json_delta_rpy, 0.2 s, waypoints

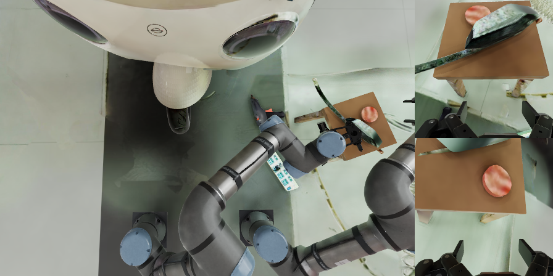R 515 -868 306, 28 42 -86, 86 30 42, 88. L 400 -526 304, 16 -47 -87, -95 -32 0, 88. Camera 299 -2 1206, 12 -2 -99, -1 -100 2

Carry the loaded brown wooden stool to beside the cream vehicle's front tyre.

{"right": {"position": {"x": -13.2, "y": 14.8, "z": -29.8}, "rotation": {"roll": 0.2, "pitch": 0.0, "yaw": 0.1}, "grip": 0.07}, "left": {"position": {"x": -0.4, "y": -20.2, "z": -29.9}, "rotation": {"roll": 0.0, "pitch": 0.0, "yaw": 0.4}, "grip": 0.08}}
